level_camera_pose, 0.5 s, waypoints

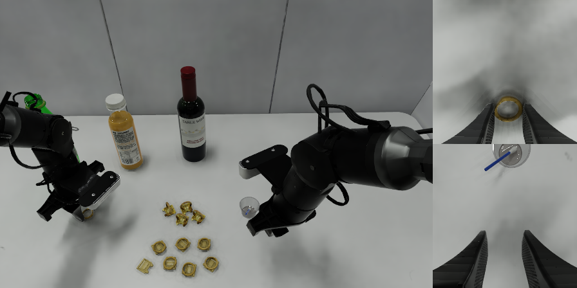R 102 471 296, -12 97 20, 86 0 50, 29. L -275 548 375, 0 100 0, -49 0 -87, 24. Camera 561, 0 69 72, 100 0 0
R526618324488597520586500550029 L431637344500600500451500413024

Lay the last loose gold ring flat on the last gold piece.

R526618324488597520586500550030 L435631340500600498459498409019
